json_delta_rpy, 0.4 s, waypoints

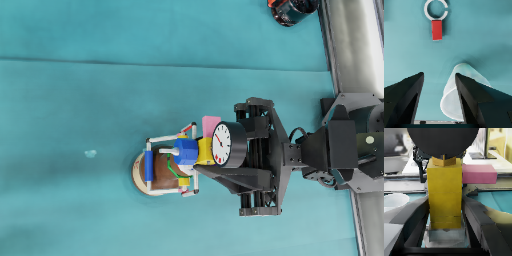R -43 -19 212, 7 99 10, 100 -7 -1, 26. L -87 304 117, -8 -7 -99, 11 -99 6, 29. Camera -114 199 696, 19 -38 -90, -9 -92 37

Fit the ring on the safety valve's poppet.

{"right": {"position": {"x": 0.6, "y": -0.3, "z": 0.5}, "rotation": {"roll": 0.1, "pitch": -0.1, "yaw": 0.0}, "grip": 0.00}, "left": {"position": {"x": 0.9, "y": 2.8, "z": -69.6}, "rotation": {"roll": 2.2, "pitch": -1.6, "yaw": 1.3}, "grip": 0.41}}
